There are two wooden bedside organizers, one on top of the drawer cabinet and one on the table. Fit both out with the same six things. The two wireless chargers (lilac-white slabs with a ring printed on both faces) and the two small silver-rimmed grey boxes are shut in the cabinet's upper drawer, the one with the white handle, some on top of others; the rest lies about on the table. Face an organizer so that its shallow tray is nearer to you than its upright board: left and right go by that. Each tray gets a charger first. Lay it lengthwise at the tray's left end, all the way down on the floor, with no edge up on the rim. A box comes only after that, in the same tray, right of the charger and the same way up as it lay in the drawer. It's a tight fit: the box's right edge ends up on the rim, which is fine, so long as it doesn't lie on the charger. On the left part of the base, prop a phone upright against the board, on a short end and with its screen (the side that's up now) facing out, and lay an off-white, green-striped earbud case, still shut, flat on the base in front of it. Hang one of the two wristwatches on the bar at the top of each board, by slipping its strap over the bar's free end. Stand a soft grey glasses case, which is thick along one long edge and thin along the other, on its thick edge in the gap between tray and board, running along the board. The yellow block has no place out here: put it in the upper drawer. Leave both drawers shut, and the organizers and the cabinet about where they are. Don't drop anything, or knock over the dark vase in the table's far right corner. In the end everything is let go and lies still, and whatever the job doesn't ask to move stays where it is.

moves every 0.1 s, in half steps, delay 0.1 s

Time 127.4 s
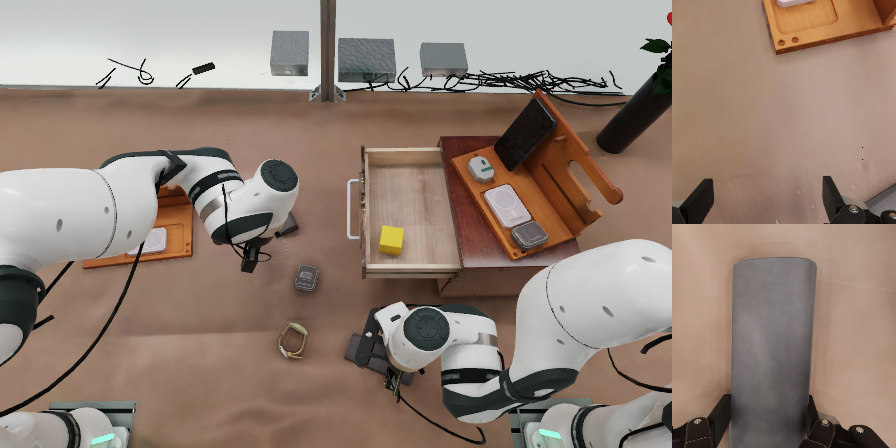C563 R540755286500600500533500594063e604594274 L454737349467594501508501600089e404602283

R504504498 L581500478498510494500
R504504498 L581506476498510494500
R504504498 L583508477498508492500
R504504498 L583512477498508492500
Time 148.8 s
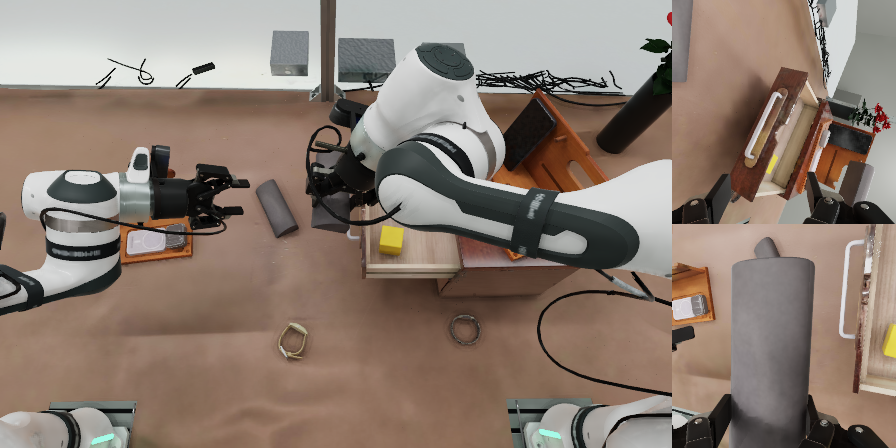C563 R501668343466594500594534500063e616588266 L462682357587541527529413539066e375585251

L576432508535534471500
L578440512535534471500
L578446514533534471500
L577448518533534473500
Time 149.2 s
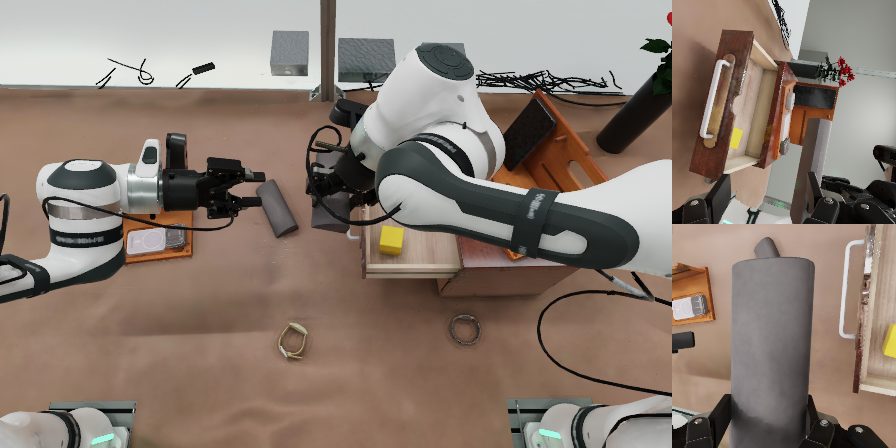C563 R501668343466594500594534500063e616588266 L473671354596523516520404519066e376585254

L571456518529530475500
L563460520527528479500
L541476517520518485500
L523488517514510492500
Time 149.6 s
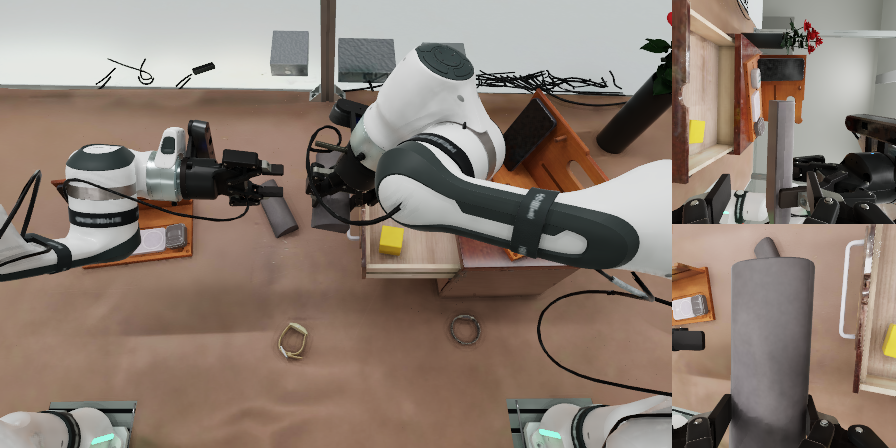C563 R501668343466594500594534500063e616588266 L483664355600509503509401505066e380587263

L512496512508506496500
L506496508506504498500
L504494506506504498500
L502496506506504498500
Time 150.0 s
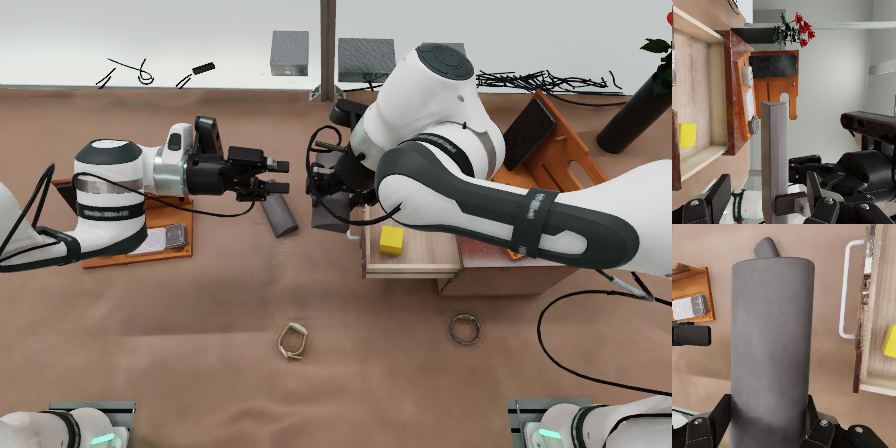C563 R501668343466594500594534500063e616588266 L485663356600507501507400502066e381588266

L502498506
L502502504
L500504502
L500504500
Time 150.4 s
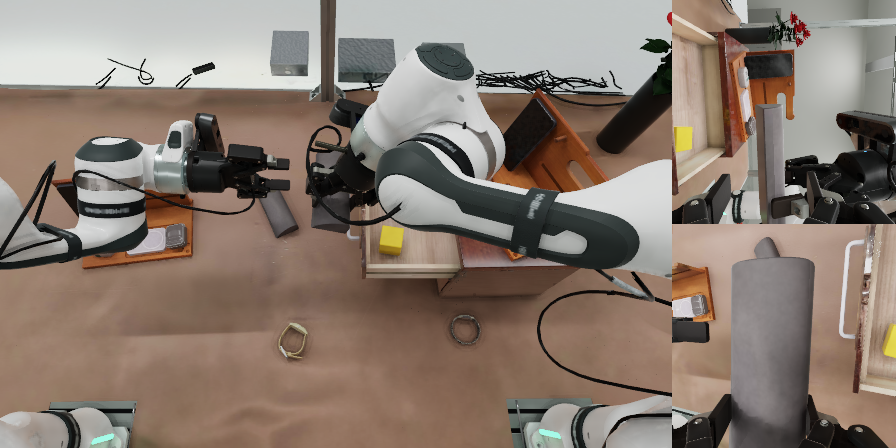C563 R501668343466594500594534500063e616588266 L485663357600506501506400500066e382589267

hold
hold
hold
hold
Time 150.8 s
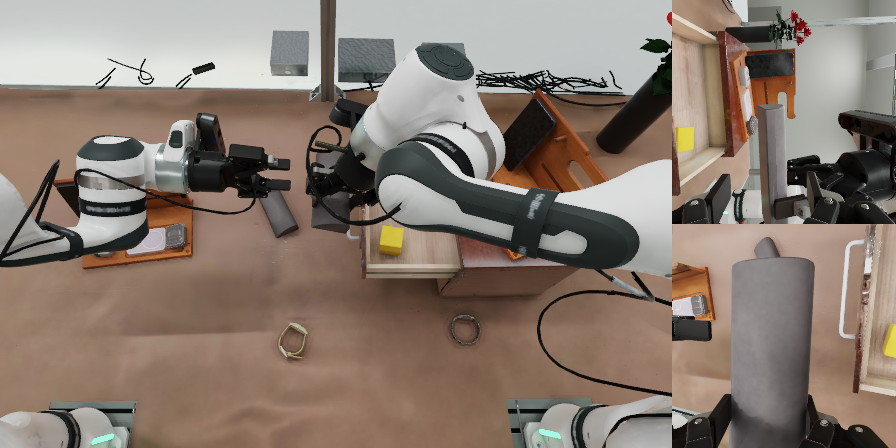C563 R501668343466594500594534500061e616588266 L485663357600506500506400500066e382589268

R498500500500500500460
R498500500500500500460
R498500500500500500460
R500500502500500500460 L520510499498500490500
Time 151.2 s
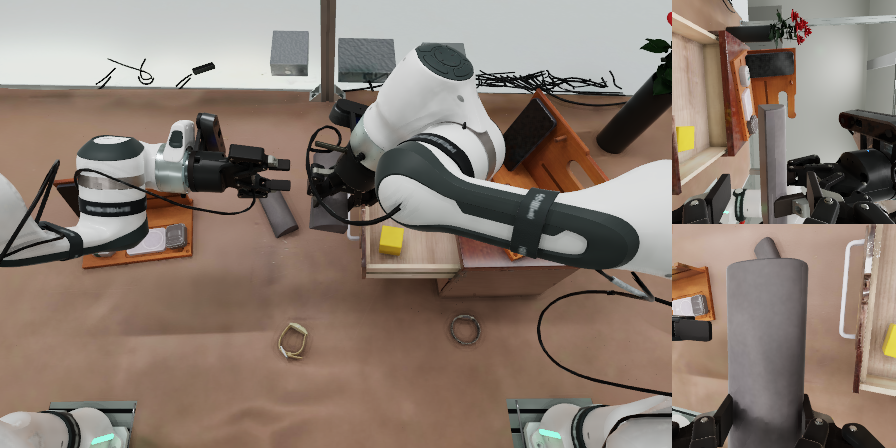C563 R501668342466594500594534500057e616588266 L485663357600506500506400500066e382589268

L542522501499500478500
L560522504499498480500
L570522508500496486500
L566512512500496492500
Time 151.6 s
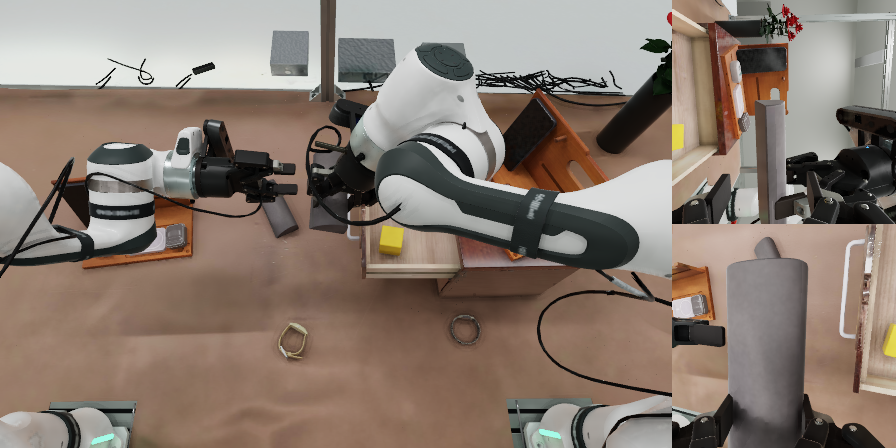C563 R501668342466594500594534500057e616588266 L491666355600499498499400500066e385590271

L558498514500496494500
L546494515500494496500
L538496515500494498500
L532500515500492500500
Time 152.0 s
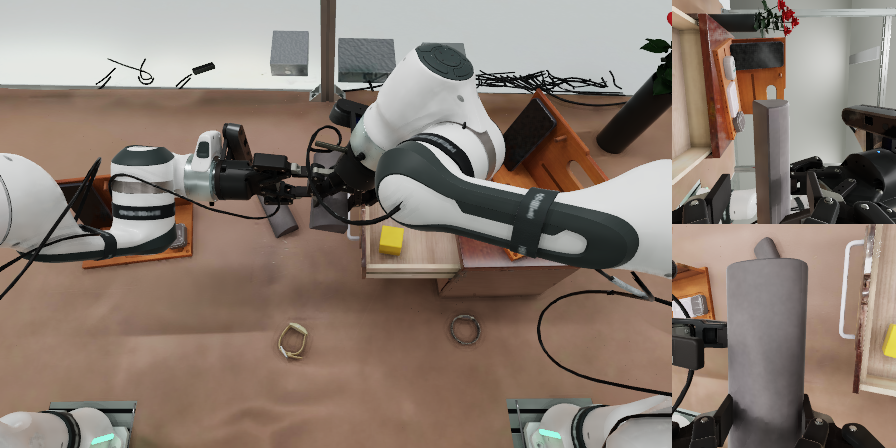C563 R501668343466594500594534500057e616588266 L497665355600497496497400500066e387592275

L530502515500492500500
L530504515498492500500
L530504515498492500500
L530504515498492500500
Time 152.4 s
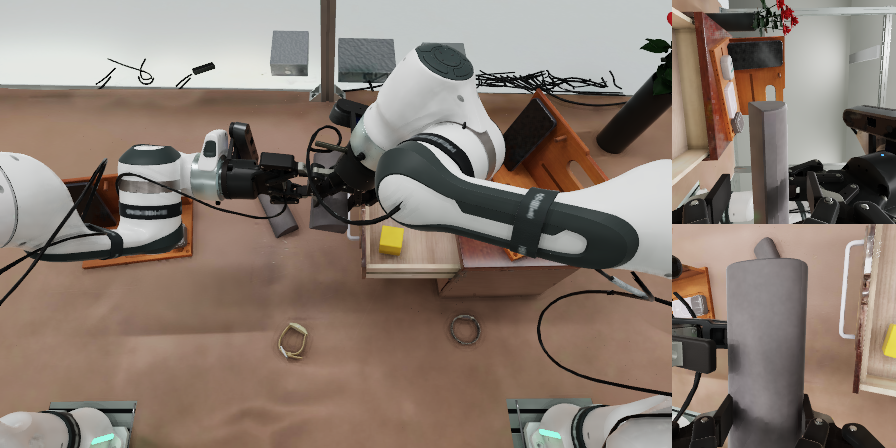C563 R501668343466594500594534500057e616588266 L500665355600497496497400499066e388593275

L526504515498492500500
L520504515498492500460
L514504514498492500460
L512504514498492500460
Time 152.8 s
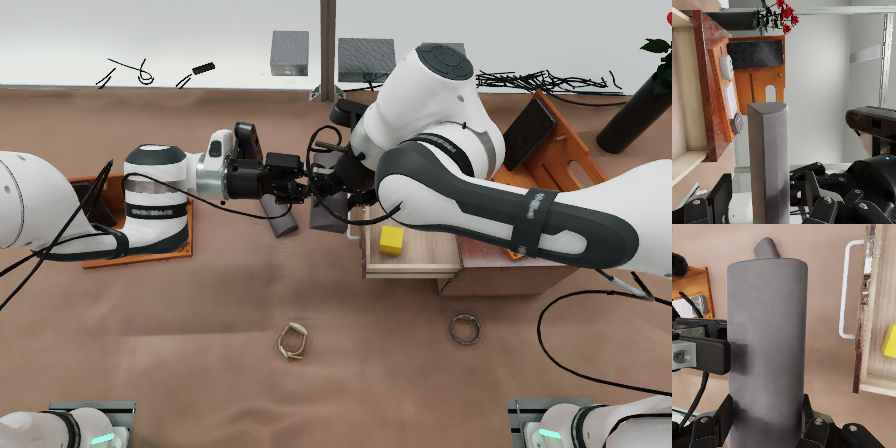C563 R501668343466594500594534500057e616588266 L502665355600497496497400499056e389593276

L512504514498492500460
L510504510498494500467
R496498496 L508504506500496500477
R496498494 L506502504500498500477
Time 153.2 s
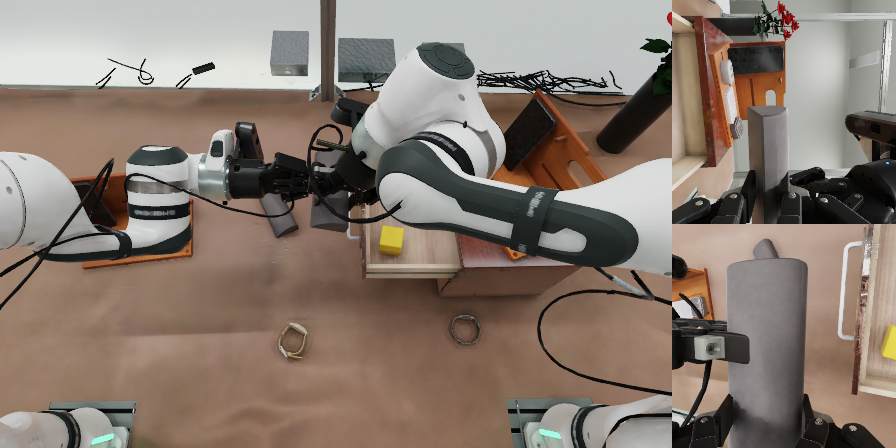C563 R502668343466594500594534500057e616588267 L503665356600497499497400500024e389593276

R494498494 L504502502500498500477
R494498492 L504502502
R494498492 L504502500
R494498492
R494498492
R492498492
R492498492
R492498492
R492498492
R492498492
R492498490
R492498490
R492498490
R492498490
R492498490
R492498490
R492498490
R492498490
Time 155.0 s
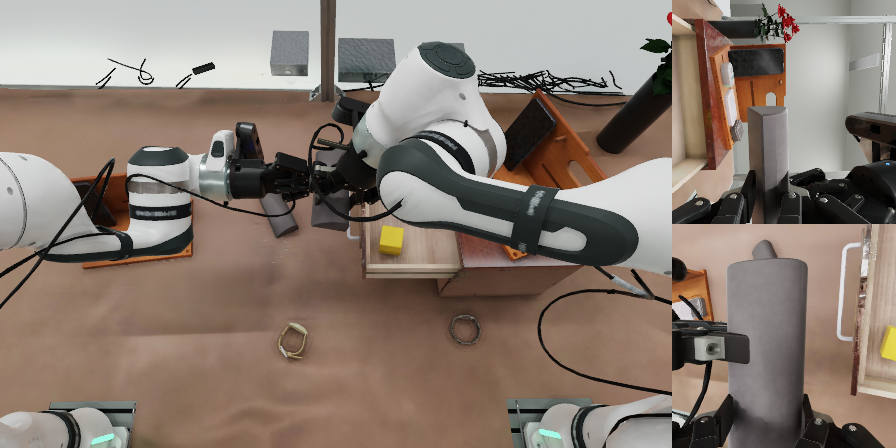C563 R502668344466594500594534500057e616588267 L503665357600497500497400500024e390593276

R492498490
R492498490
R492498490
R492498490
R492498490
R492498490
R492498490500498500531
R492498490500498500531
R492498490500498500531
R496498494500500500522
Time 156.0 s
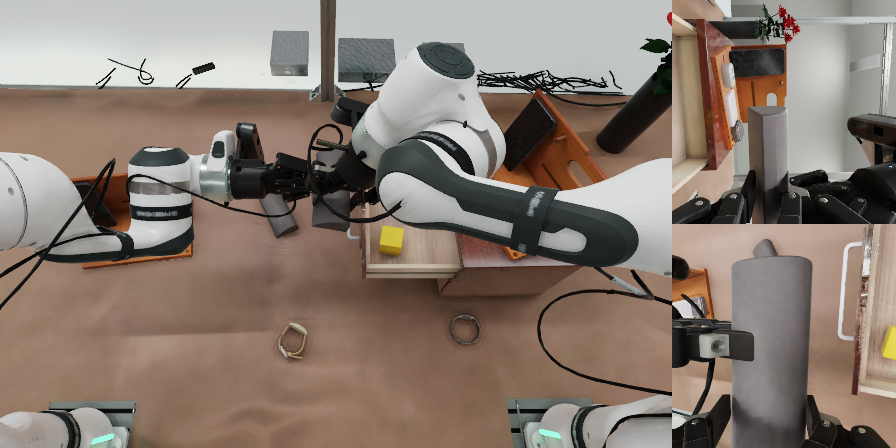C563 R501667342465594499594535501079e616588266 L504666356600498500498400500024e390593276

R504502504500502498509 L494496502
R510502510 L490496504
R510502510 L490494504
R510502510 L492496502
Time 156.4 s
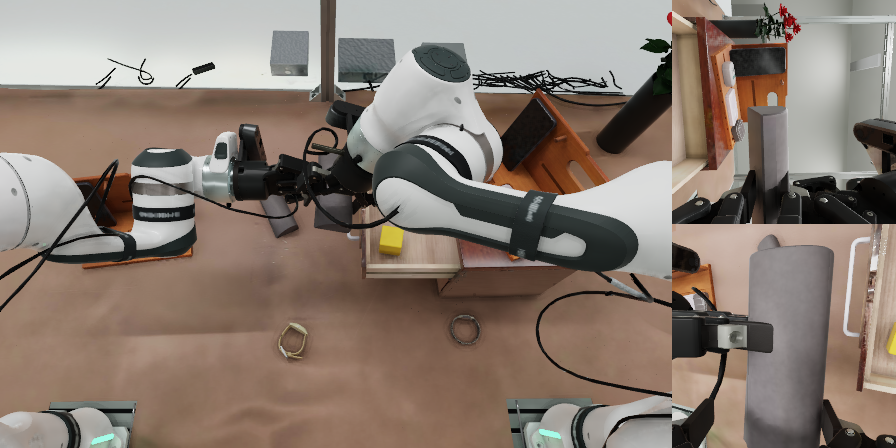C563 R500667341465594499594535502088e616588266 L504666357600498500498400500024e390593276

R510504508 L494496500
R506502506 L496496498
R504502502 L496496496
L498496496
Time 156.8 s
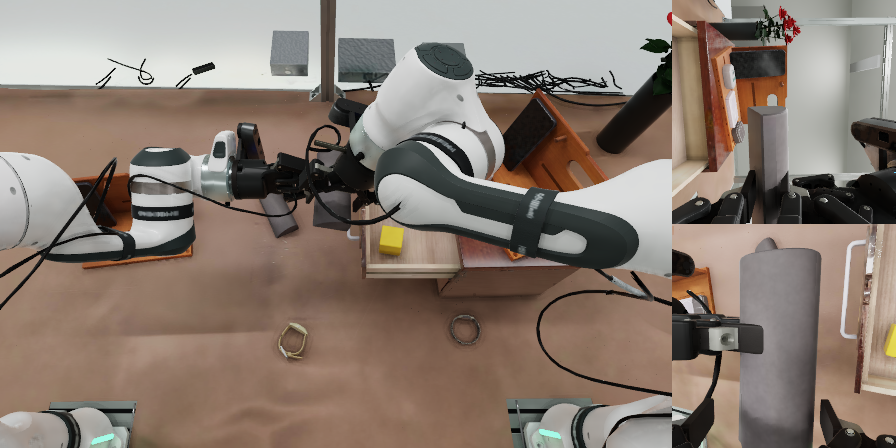C563 R501667343465594500594535500088e616588266 L504666357600498501498400500024e390593276

L498496496
L498496496
R508484498 L498498496
R514464498 L498500496
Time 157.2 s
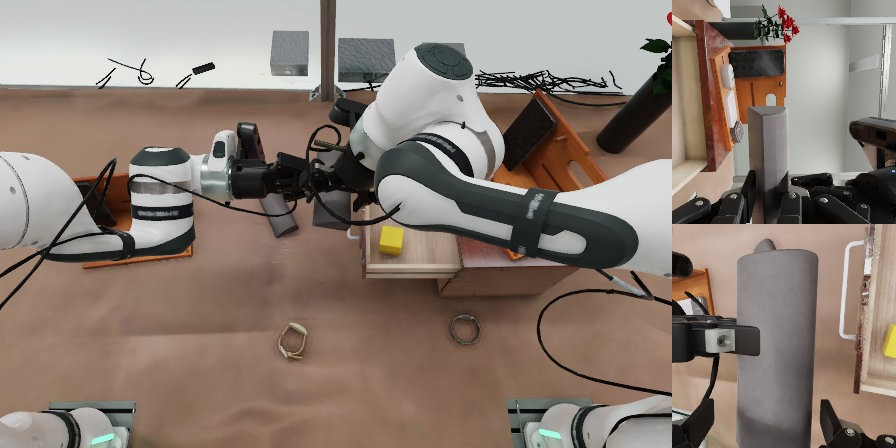C563 R501667343466594500594534500088e616588266 L503666357600497500497400500024e390593276

R524438499 L488508496
R534416499 L480518495
R536416497 L476522495
R540420493502490498460 L466530493
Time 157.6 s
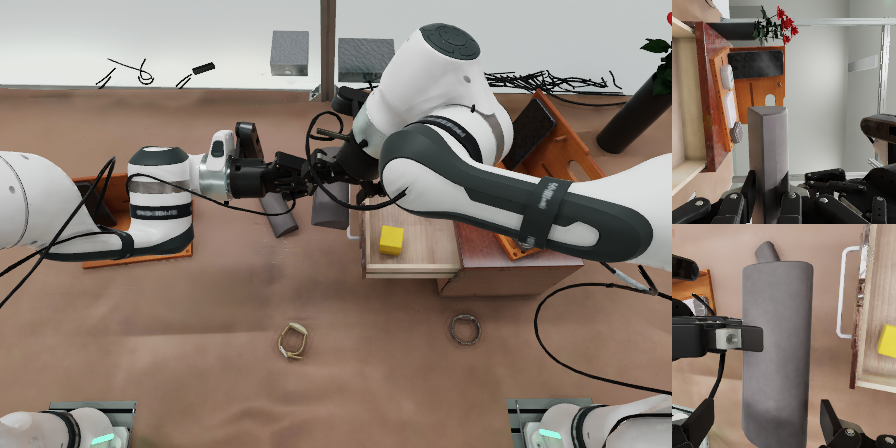C563 R503661344467594499594533500088e617588266 L502666358600497500497400500024e390593276

R542430489502478496460 L462536493498500502490
R528474497502466492460 L446544498492492508490
R512512508502458492460 L434552502486482512490
R497546518502452490460 L420554504481476517490
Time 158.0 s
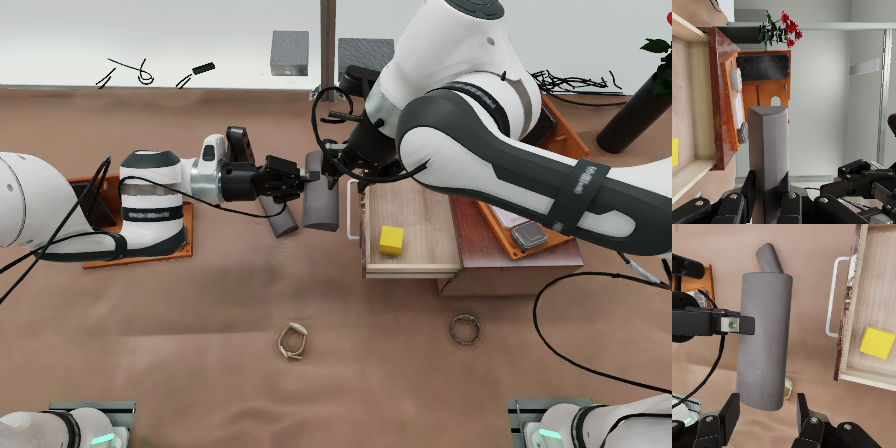C563 R508652344470595497595530509048e617587265 L497670358600498502498400501024e388593276

R483568525500450488460 L412550503477470519490
R475576527500448488473 L406538503475464521490
R467576525498448490488 L404530501473462521490
R465572523498448490500 L402528497473462521490
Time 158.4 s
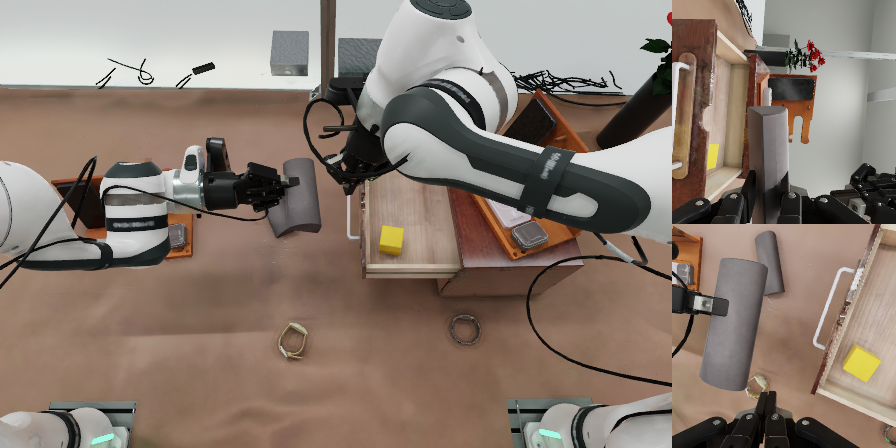C563 R509662348478597493593523530002e614590273 L486680362599508514506401510024e386592274

R469568521498448490500 L400528495473462519490
R471564521500448490500 L398530495473462519490
R471564521500446490500 L398532495473462519490
R473564519500446490500 L398532497473462517490
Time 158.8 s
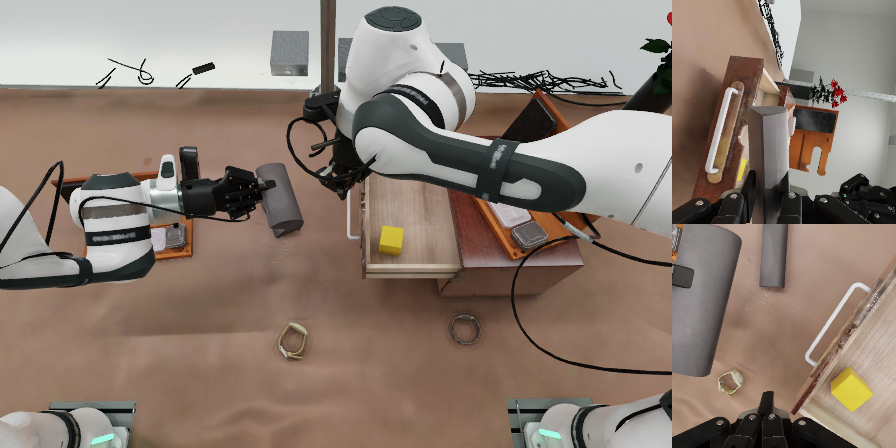C563 R507674352488599489584516551000e608597284 L473686363593521529514404523024e382588266

R473566519500446490500 L398530497473462517490
R473566519498448490500 L398530495473462517490
R475566519498448490500 L398530495473462517490
R475566521498448490500 L400528495475462517490
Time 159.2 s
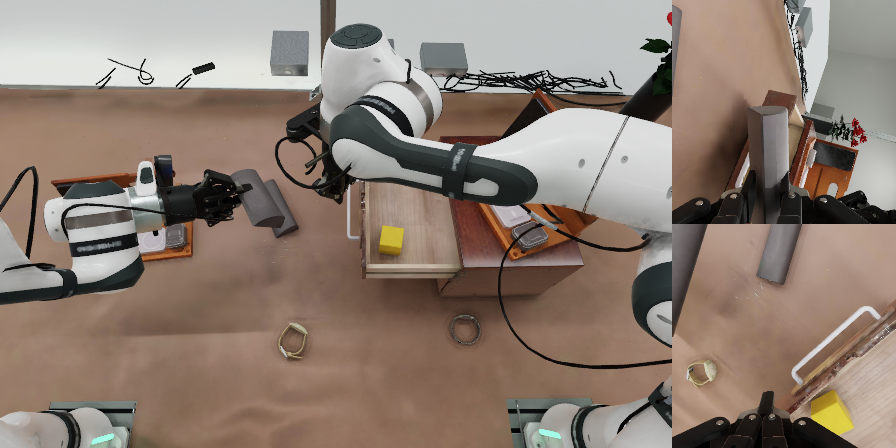C563 R505685356498599488570510570000e602604292 L459693365585534541519409537024e379587261

R477568521500448490500 L400528495475462517490
R479568521500448490500 L400530495475462517490
R481568521500448490500 L400530493475462517490
R483568519498446488500 L400530493475462517490
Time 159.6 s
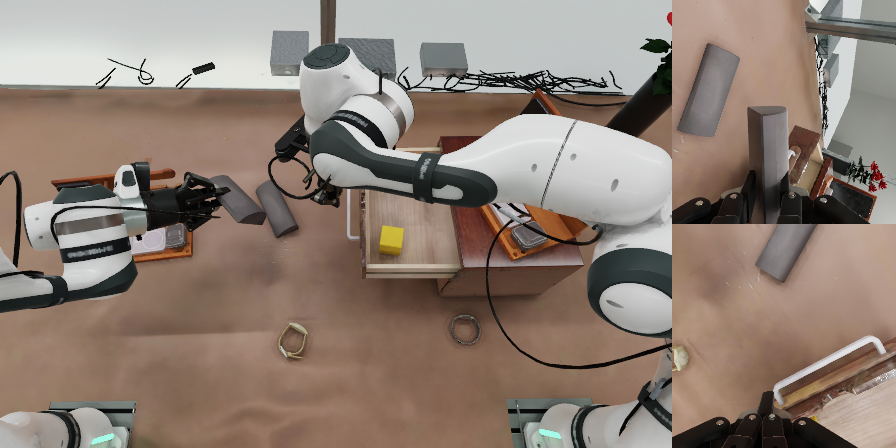C563 R504696360507599490552505585000e596613298 L445699367573548549521416550024e377586257

R483568519498446488500 L400530493476462515490
R483568519498446488500 L402532493478462515490
R481568521500448488500 L402532493477462517490
R483568521500448488500 L402534493477462517490
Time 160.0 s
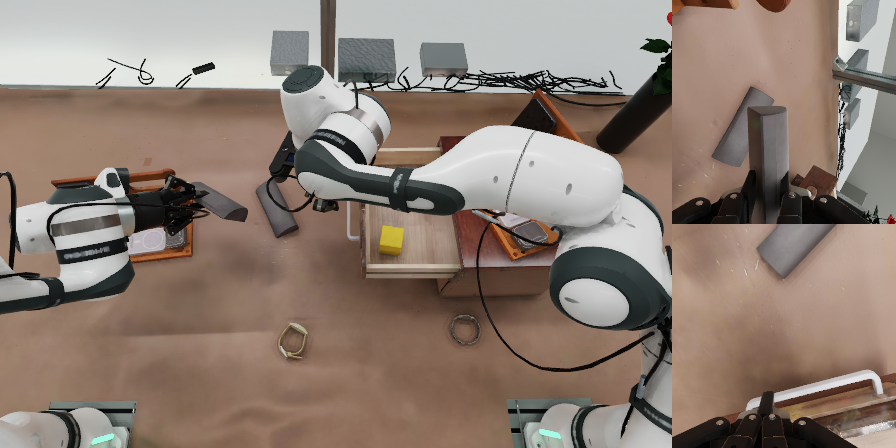C563 R504708364517598493531501595000e590622301 L432705368559560555518424563024e377586256

R485568520498448488500 L404536495475462517490
R487560518498450490500 L406540497475464519490
R488554516498454492500 L406546499475464519490
R488532508498468494500 L406554503475464521490
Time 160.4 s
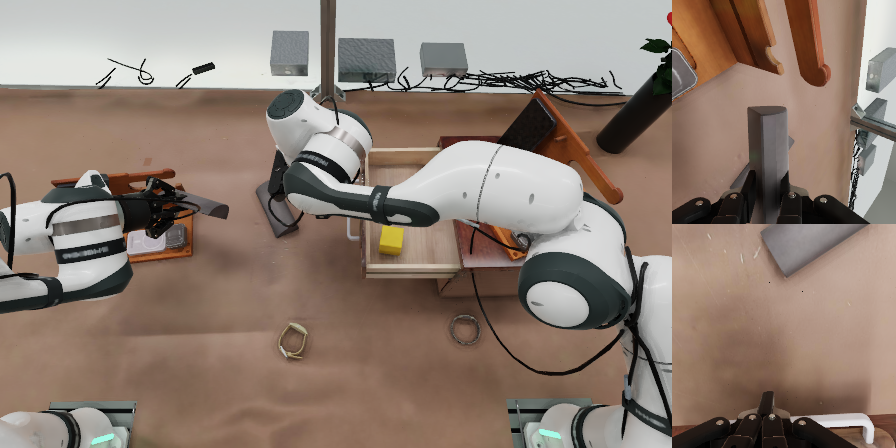C563 R504719368524597498508499600000e585630303 L418710368543570557513433573024e377586257

R486512502498478498500 L408560507473464521490
R486498498498486500500 L408564513473464521490
R488490496498488502500 L409564519473464521490
R490490496498490500500 L409566521475464523490
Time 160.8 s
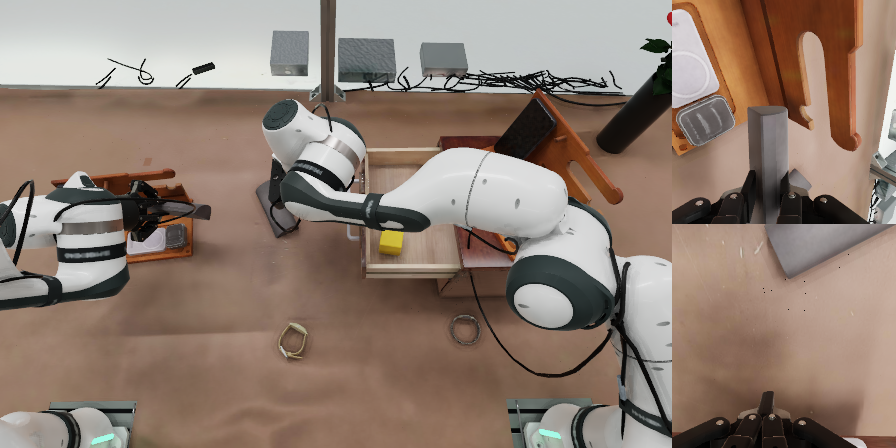C563 R504723369526596500501499600000e583634303 L405717368527580553506443582024e378587261

R490492494498490500500 L411564521477464523490
R492494492498492500500 L435548516483472517490
R494498494 L442544514486474516490
R498500496 L446540510488476514490
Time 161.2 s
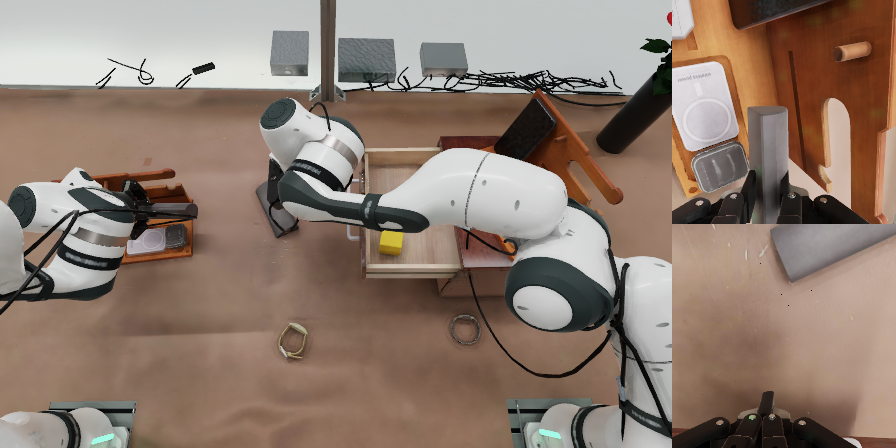C563 R503722369526597501497500600000e582634303 L394725371513588546499453588024e381589268

L446536506490476514490
L456530499492480512490
L468524497494482512490
L478520497496486510490
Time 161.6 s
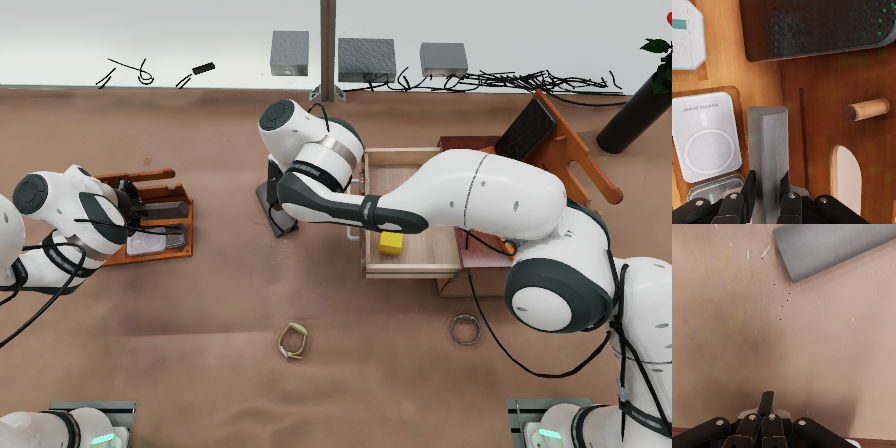C563 R503722369526596501496500600000e582634302 L387730373504591541493459591024e382590273

L484516498498488508490
L486516500498490508490
L486516500498490506490
L486516502498490506490
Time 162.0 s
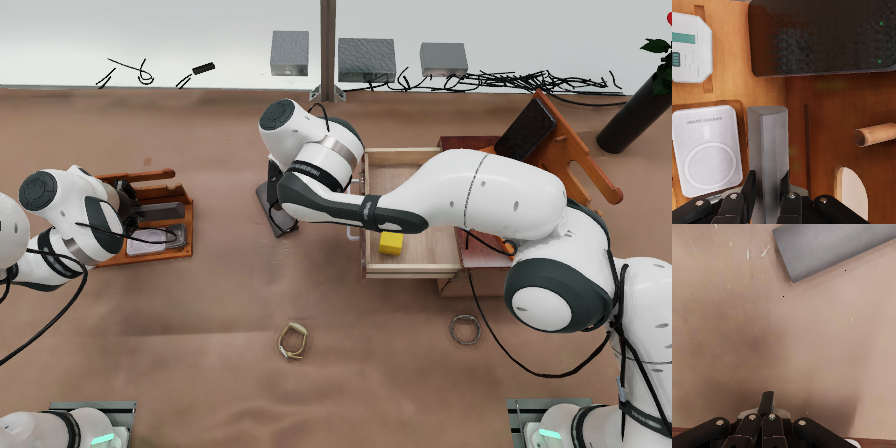C563 R503722369526596501496500600000e582634302 L384732373499592539489461592024e385591274

L488518502496490506490
L492514502498492504490
L498508504500494504490
L502504506
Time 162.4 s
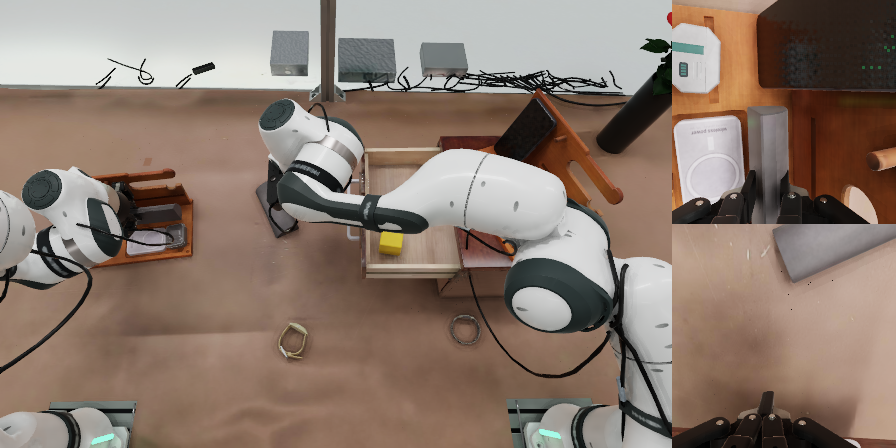C563 R503722369526596501496500600000e582634302 L381734373496593537487463592024e387592275

L502502508
L502500508
L502500508
L502500508
